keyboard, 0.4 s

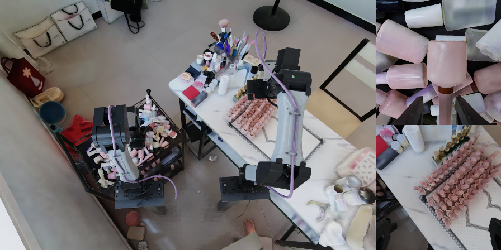R 268 644 473, -3 86 52, 100 0 5, 90. L -249 1008 407, 1 100 -3, -1 3 100, 29. Camera 1067, -1 89 46, 100 1 0

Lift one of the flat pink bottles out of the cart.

L> f10 x1
